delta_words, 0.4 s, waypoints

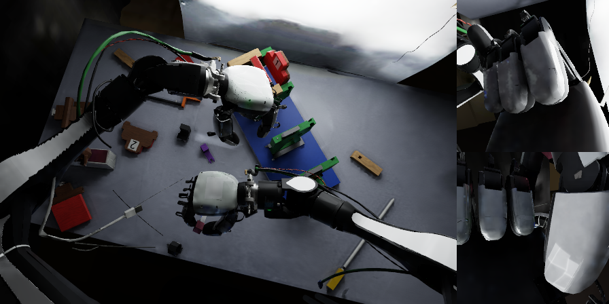R -65 846 46, -45 41 -79, 89 23 -39, 15, tips 44 95 69, 47 53 74, 26 78 11, 41 75 -2, 54 74 -18. L 39 729 216, 22 55 -80, 96 2 28, 36, tips 39 -102 76, 40 -39 79, 23 -72 15, 36 -75 1, 52 -72 -12. Camera 985, 0 97 24, 100 0 0

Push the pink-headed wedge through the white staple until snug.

R right 49 up 27 away 4 tipnear 8 cw 11 tipleft 4 close 15t500501500i500500500 L right 35 up 14 near 13 tipnear 7 cw 5 tipright 6 close 2t500499500i500501500
